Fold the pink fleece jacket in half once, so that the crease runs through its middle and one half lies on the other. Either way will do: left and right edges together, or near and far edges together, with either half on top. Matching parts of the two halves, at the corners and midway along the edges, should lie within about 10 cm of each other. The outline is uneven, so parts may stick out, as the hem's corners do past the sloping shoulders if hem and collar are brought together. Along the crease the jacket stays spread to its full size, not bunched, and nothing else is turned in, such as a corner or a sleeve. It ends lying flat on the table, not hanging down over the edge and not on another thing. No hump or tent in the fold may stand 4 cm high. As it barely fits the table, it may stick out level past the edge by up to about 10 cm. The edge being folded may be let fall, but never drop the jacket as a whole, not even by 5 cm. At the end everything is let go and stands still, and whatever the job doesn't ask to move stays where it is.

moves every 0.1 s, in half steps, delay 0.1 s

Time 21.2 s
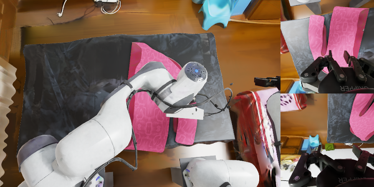C572 R631705335495587549400497494088e590653191 L540729315500600499400500508040e446639243

done
